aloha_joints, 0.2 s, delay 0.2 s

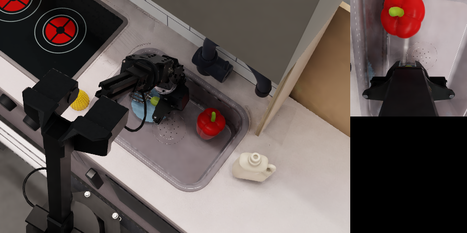R joints 7 19 32 -10 36 99, 290 22 -29, 1 -6 -100, -99 -11 0, 24. Camera 25 -187 847, 27 21 -94, 60 -80 0
[0.129, 0.335, 0.556, -0.181, 0.634, 1.727, 0.43]

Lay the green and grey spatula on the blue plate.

[0.129, 0.336, 0.556, -0.182, 0.631, 1.727, 0.63]
